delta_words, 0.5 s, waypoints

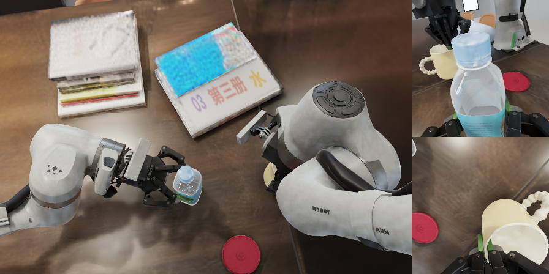R 166 743 211, -4 100 -6, 60 7 80, 6. L -31 745 199, 93 26 -25, -25 0 -97, 57. Camera 848, 0 92 40, 100 0 0

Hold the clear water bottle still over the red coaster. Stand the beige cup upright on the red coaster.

R left 50 up 3 near 45 cw 33 close 6 L right 1 near 46 cw 2 close 40
